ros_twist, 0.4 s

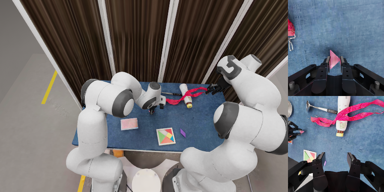R 505 -385 269, 0 35 -94, 28 -90 -33, 50. L 461 -6 36, 1 0 -100, -100 4 -1, 21. Camera -127 35 1111, 56 2 -83, 7 -100 2

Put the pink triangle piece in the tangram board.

right_twist: {linear: {x: 0.000, y: 0.000, z: 0.000}, angular: {x: 0.00, y: 0.00, z: 0.00}}
right_gripper: {position: 0.050}
left_twist: {linear: {x: -0.165, y: -0.105, z: 0.067}, angular: {x: 0.01, y: 0.01, z: 0.22}}
left_gripper: {position: 0.000}
